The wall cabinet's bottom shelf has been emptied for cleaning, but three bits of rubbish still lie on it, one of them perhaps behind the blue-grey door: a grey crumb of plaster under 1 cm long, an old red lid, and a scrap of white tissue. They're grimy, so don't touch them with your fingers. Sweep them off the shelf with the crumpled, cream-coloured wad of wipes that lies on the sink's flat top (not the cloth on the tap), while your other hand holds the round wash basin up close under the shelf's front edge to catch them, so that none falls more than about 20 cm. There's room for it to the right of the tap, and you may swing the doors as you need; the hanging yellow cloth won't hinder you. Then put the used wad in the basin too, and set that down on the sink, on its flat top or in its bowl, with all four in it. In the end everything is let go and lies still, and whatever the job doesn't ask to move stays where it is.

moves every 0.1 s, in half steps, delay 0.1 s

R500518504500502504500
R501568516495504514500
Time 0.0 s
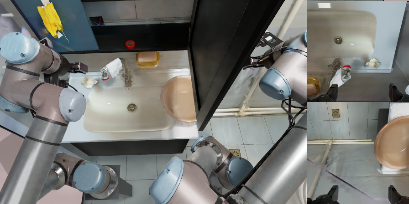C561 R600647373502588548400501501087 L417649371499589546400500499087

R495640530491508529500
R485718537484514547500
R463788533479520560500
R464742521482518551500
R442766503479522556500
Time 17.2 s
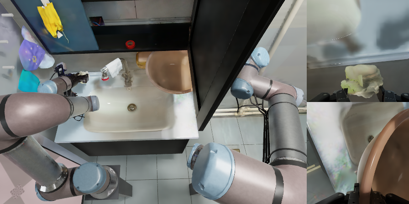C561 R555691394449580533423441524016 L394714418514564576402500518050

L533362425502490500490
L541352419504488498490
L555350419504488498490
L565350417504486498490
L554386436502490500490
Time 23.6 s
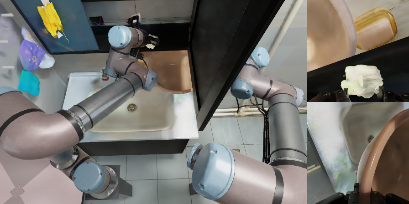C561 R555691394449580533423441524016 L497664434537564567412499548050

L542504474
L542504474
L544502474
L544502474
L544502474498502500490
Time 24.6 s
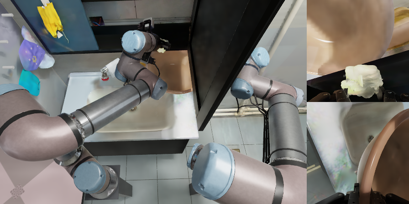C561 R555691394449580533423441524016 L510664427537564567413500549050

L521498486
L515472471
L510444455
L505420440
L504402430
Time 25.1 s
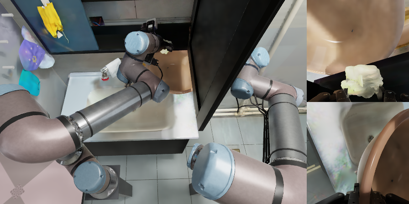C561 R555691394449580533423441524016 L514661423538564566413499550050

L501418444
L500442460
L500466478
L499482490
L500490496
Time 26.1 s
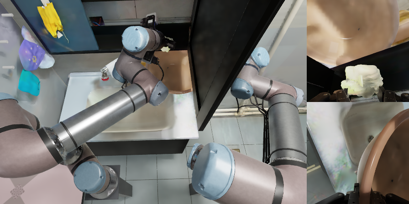C561 R555691394449580533423441524016 L514650415538564567413500550050

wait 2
L429510534502480498490
L269528588508438497490
L272528586508438497490
L303524571506446499490
L207532571512424497490
L267526550508440499490
L233526541512432497490
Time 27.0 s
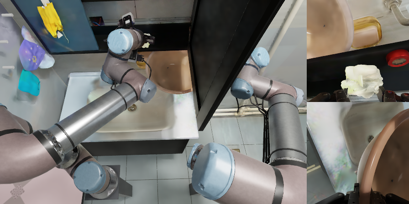C561 R555691394449580533423441524016 L484653427518561577403499523050

L303520525508450499490
L364514512506466499490
L421508505504480500490
L460504502502490500490
L480502500
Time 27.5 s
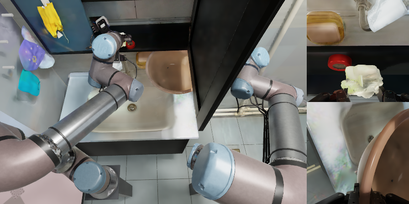C561 R555691394449580533423441524016 L457656430499558582400500499050

L490502499
L496502500
hold
hold
hold
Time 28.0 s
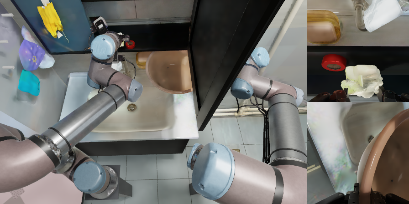C561 R555691394449580533423441524016 L455656430498557582400500498050

hold
L502508500494500499490
L502518498490500499490
L502526498484500499490
L500532498482500498490
L506532499484500499490
L512528499490500499490
L524520500494500499490
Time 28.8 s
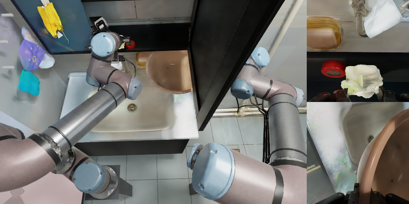C561 R555691394449580533423441524016 L455660430498563578400500498050

L534512501
L544506502
L548504502
L550502502
L550500502
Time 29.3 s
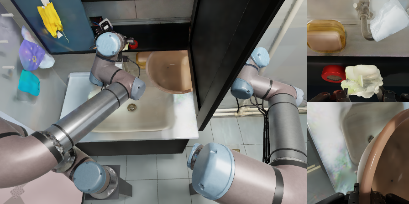C561 R555691394449580533423441524016 L460662430498564577400500498050

L550500502
L550500502
L548500502
L544500502
L542500502
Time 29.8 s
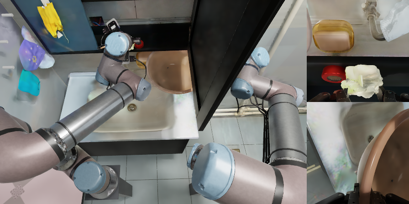C561 R555691394449580533423441524016 L467662430498564577400500498050

L538500501
L534500501
L530500501
L528500500
L526500502
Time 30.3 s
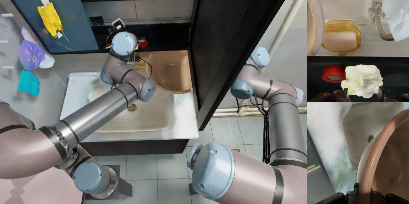C561 R555691394449580533423441524016 L472662430498564577400500498050

L524500502
L522500502
L520500502
L518500502
L516500501
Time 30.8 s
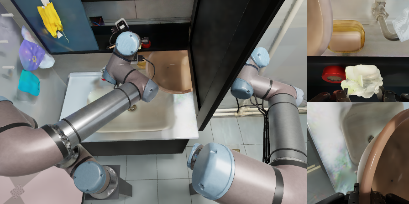C561 R555691394449580533423441524016 L475662430498564577400500498050

L512500501
L510500501
L510500501
L510500501
L510500501
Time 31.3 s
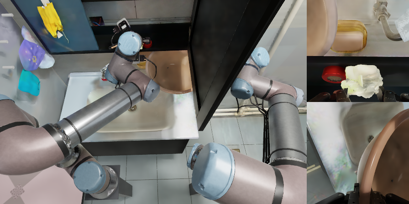C561 R555691394449580533423441524016 L477662430498564577400500498050

L510500501
L510500501
L510500501
L510500501
L510500501
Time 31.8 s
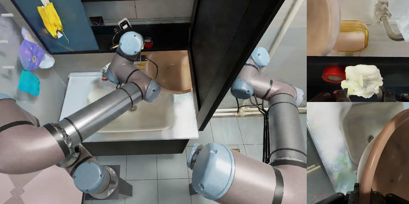C561 R555691394449580533423441524016 L478662430498564577400500498050

L510500501
L510500501
L510500501
L508500501
L506500501
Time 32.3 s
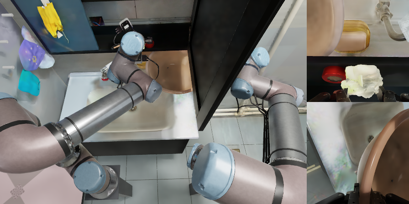C561 R555691394449580533423441524016 L480662430498564577400500498050

hold
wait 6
L509500507500508500490
L519500512500516500490
L528500521500532500490
L532500525500544500490
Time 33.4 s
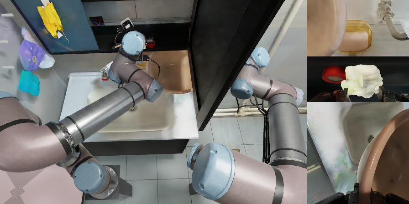C561 R555691394449580533423441524016 L481662431500564577400500500050

L536500527500552500490
L538498527500556500490
L542498524500558500490
L544498520502560500490
L535498513502546500490
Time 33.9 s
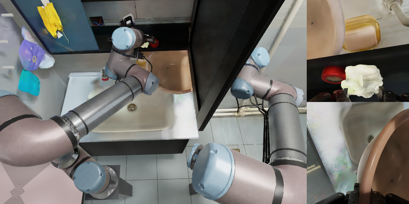C561 R555691394449580533423441524016 L487662435520565573403500526050

L535498509502544500490
L536498505502542500490
L539498495500532500490
L541498490500524500490
L542498482500514500490
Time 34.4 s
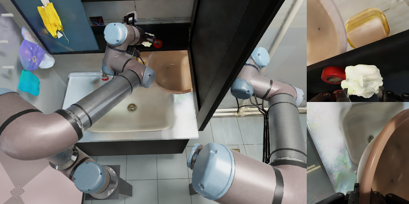C561 R555691394449580533423441524016 L493662436536565567412500547050

L542498478500508500490
L544500476
L542500474
L540500473
L541500471
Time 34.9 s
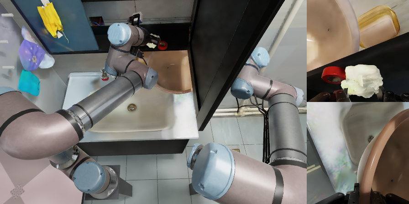C561 R555691394449580533423441524016 L499662434539565566414500551050

L541500471
L543500472
L543500472
L542500474
L534500477
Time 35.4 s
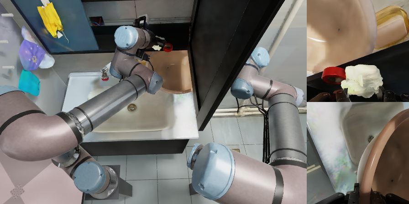C561 R555691394449580533423441524016 L506662430539565566414500551050

L528496480
L523494484
L515468469
L510442453
L505416438
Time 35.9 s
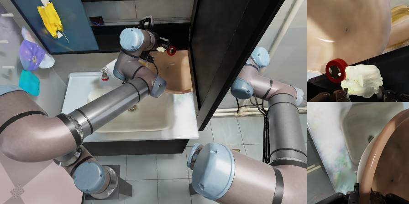C561 R555691394449580533423441524016 L510661426539565565414500551050

L504400430
L501418444
L500442460
L498466476
L499482488
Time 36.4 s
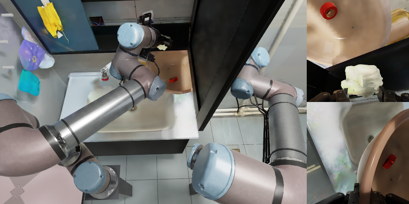C561 R555691394449580533423441524016 L511650418539565565414500551050

L499490494
L498494496
L498496498
hold
hold
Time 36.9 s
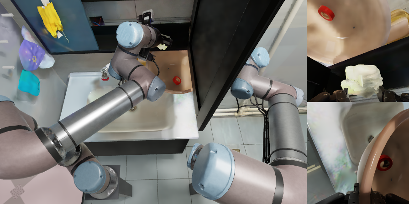C561 R555691394449580533423441524016 L511648417539565566414500551050

hold
hold
hold
hold
hold
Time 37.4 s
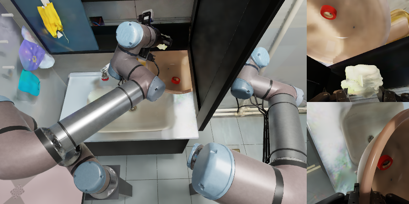C561 R555691394449580533423441524016 L511648417539564566414500551050

hold
hold
hold
hold
hold
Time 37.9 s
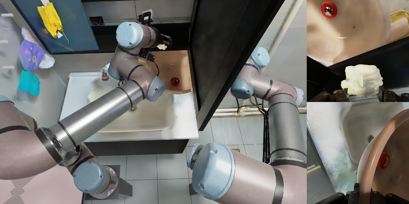C561 R555691394449580533423441524016 L510648417539565566414500551050

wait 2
L496502504500496500490
L479508512496486500490
L453520528492470501490
L420532543488452501490
L387540556486434503490
L356546564486420503490
L329546567490406503490
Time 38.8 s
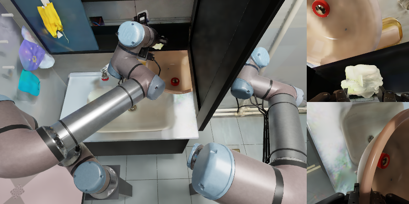C561 R555691394449580533423441524016 L502652421527568568407501536050

L308542565494398503490
L296534560501392506490
L288522554507392507490
L293510544515396509490
L304496535521404510490
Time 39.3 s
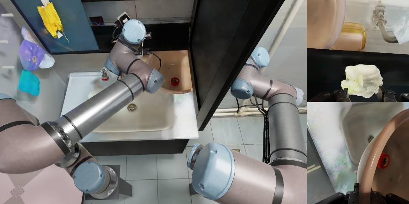C561 R555691394449580533423441524016 L474658431488570570401499484050

L321486526525414510490
L346480521525426510490
L374478513523442510490
L409480510517458508490
L441486505512472505490
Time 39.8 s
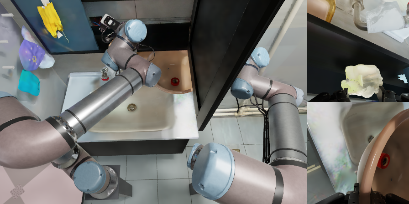C561 R555691394449580533423441524016 L449657434455561565417499444050

L468490503508484503490
L484494503504492502490
L492496501
L496496502
hold
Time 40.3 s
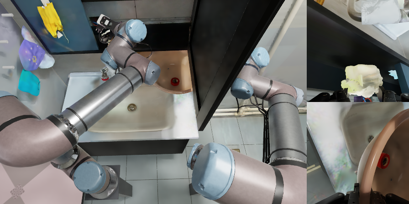C561 R555691394449580533423441524016 L443656435448558563422499437050

hold
hold
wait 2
L496500500502494500490
L490500501504488502490
L480500504506474505490
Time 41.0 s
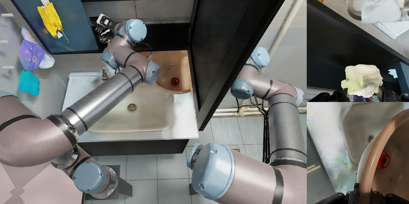C561 R555691394449580533423441524016 L443656435447557563423499436050

L469500505507462507490
L461500509509452509490
L455500510509444511490
L463498507507456509490
L461498505507456511490
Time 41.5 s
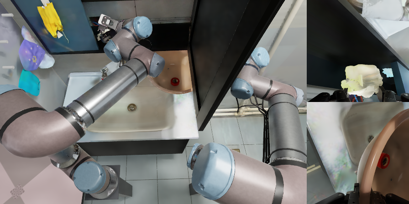C561 R555691394449580533423441524016 L439656436434553553437500422050

L460498502507456509490
L466500501505462508490
L466500501503464506490
L466500499503466506490
L475500488502480504490
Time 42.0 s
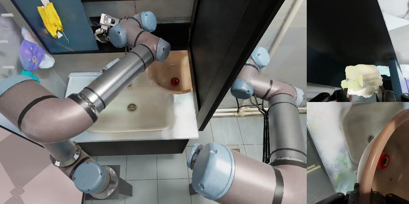C561 R555691394449580533423441524016 L433656437422549539455500411050

L484500475500492502490
L492500473500502500490
L499500466498510498490
L503500460498516498490
L506500456498520496490
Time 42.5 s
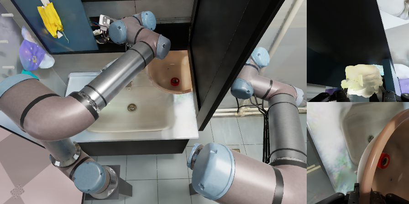C561 R555691394449580533423441524016 L431656434420548536459500409050

L506500452498522496490
L508500453498524496490
L506500450498526496490
L506502450498526498490
L504502450498526498490
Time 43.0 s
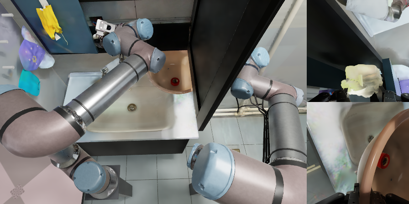C561 R555691394449580533423441524016 L432656427425550544449500414050

L504502450498526498490
L504502452498526498490
L504500452498526496490
L504502452496526496490
L502502452496526496490
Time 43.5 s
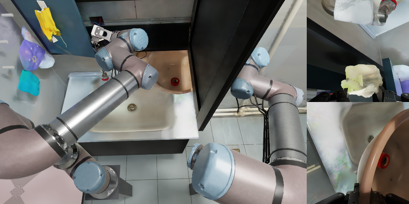C561 R555691394449580533423441524016 L432656420432551553438500421050

L502502450496528496490
L502502454496526498490
L500502454496526498490
L498502454496526498490
L498502454496526498490
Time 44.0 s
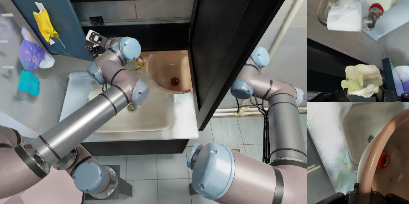C561 R555691394449580533423441524016 L432656413441553561428500430050

L496502451496526498490
L496502455498524498490
L496502455498526498490
L494502455496526498490
L492502453496526498490
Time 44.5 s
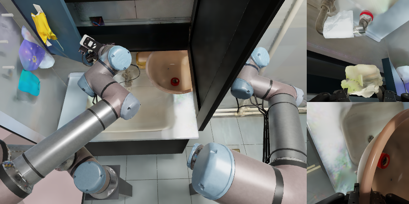C561 R555691394449580533423441524016 L431656407450555567420500440050

L492502451496528498490
L492502455496526498490
L492502455496526498490
L490502457496526498490
L488502455496526498490
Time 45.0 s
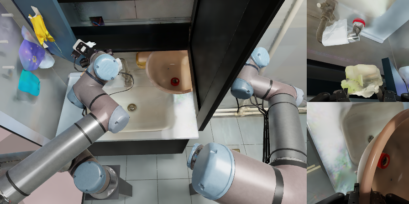C561 R555691394449580533423441524016 L430655400460556572413500451050

L486504455496526498490
L486504457496524498490
L484504456496524498490
L484502456496526498490
L482502456496526500490
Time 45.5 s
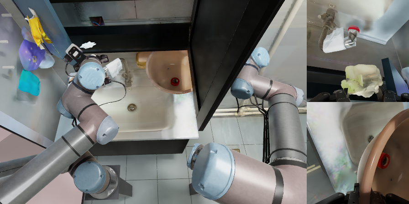C561 R555691394449580533423441524016 L428656394470558575407500463050

L482502456496528500490
L484502458496526500490
L482502458496526500490
L480502458496526500490
L478502458496526500490
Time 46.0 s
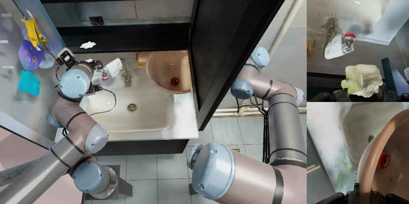C561 R555691394449580533423441524016 L425656387480560577403500476050

L476502458496526500490
L479502462496524500490
L477502464498520500490
L473502464498516500490
L471502463498514498490
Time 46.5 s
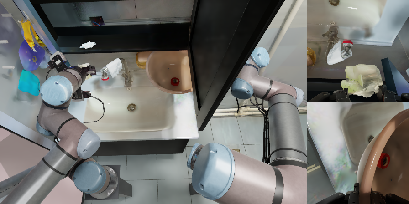C561 R555691394449580533423441524016 L422656382490562578401499488050

L467502463498512498490
L467502463498512500490
L469502465498512500490
L467502467498510500490
L464502471500506500490
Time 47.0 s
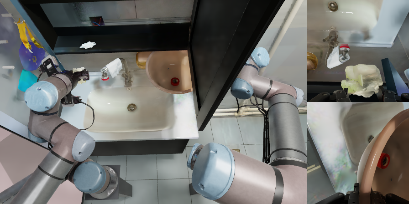C561 R555691394449580533423441524016 L417656376496563578400500494050

L462502471
L460502472
L458502472500502500490
L458502472
L458502472
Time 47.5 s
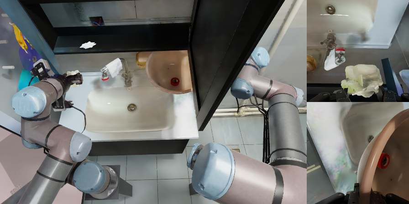C561 R555691394449580533423441524016 L411656372497563578400500496050

L462500475
L462500477
L460500478
L458502478
L456502480
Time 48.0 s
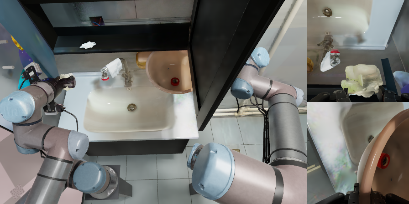C561 R555691394449580533423441524016 L405656368497563578400500497050

L455502482
L455502482
L455502482
L461500485
L461500485
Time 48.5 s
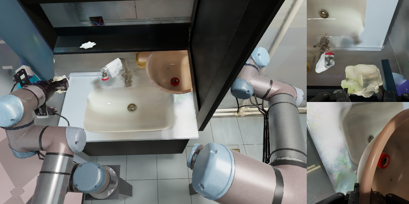C561 R555691394449580533423441524016 L398656366497563578400500497050

L459500486
L457500486
L463500489
L475500492
L484498495
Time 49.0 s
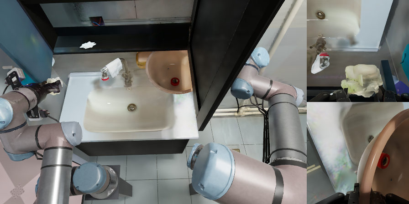C561 R555691394449580533423441524016 L392656364497563578400500497050

L504486496
L520474498
L551448496
L577424495
L594402504
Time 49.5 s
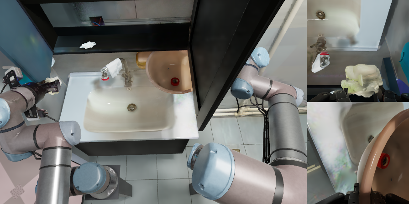C561 R555691394449580533423441524016 L393653363497563578400500497050

L601388511
L598382533
L590378552
L573394557
L559412555
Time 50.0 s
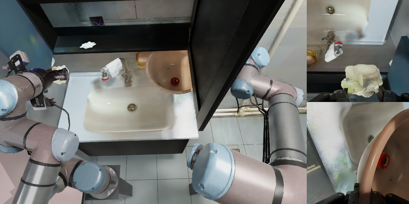C561 R555691394449580533423441524016 L407637366497563578400500497050

L541440540
L526464526
L515480513
L507492507
L504496502
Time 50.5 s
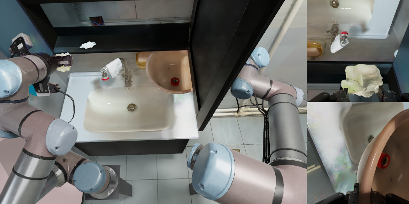C561 R555691394449580533423441524016 L413628372497563578400500497050

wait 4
L501502510
L503506536
L503512577502496500490
L501524623504492500490
L493542666506486501490
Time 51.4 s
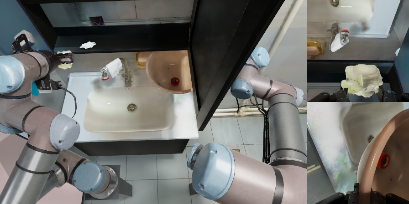C561 R555691394449580533423441524016 L414628376497563578400500497050

L479564699506484501490
L461588719508482501490
L440612722508480501490
L423628710508480501490
L416632683508482501490
